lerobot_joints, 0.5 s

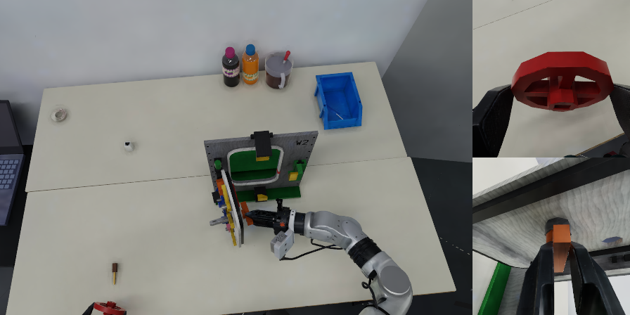R joints -62 -59 61 14 5 -44 15, 325 -15 184, 27 94 -20, 39 8 92, 11. L joints 61 83 -12 11 -72 -65 -21, 150 348 87, 89 -22 -40, -32 -93 -19, 74. Camera 79 22 1017, 44 -2 -90, -8 -100 -2
{"right_j1.pos": -61.6, "right_j2.pos": -58.8, "right_j3.pos": 60.9, "right_j4.pos": 14.0, "right_j5.pos": 5.1, "right_j6.pos": -43.8, "right_j7.pos": 14.5, "right_grip.pos": 13, "left_j1.pos": 60.9, "left_j2.pos": 83.3, "left_j3.pos": -12.1, "left_j4.pos": 10.8, "left_j5.pos": -71.8, "left_j6.pos": -64.5, "left_j7.pos": -20.7, "left_grip.pos": 89}

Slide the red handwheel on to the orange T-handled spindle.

{"right_j1.pos": -61.6, "right_j2.pos": -58.8, "right_j3.pos": 60.9, "right_j4.pos": 14.0, "right_j5.pos": 5.1, "right_j6.pos": -43.8, "right_j7.pos": 14.5, "right_grip.pos": 0, "left_j1.pos": 51.7, "left_j2.pos": 71.9, "left_j3.pos": -4.8, "left_j4.pos": 6.6, "left_j5.pos": -21.3, "left_j6.pos": -60.2, "left_j7.pos": 18.6, "left_grip.pos": 74}
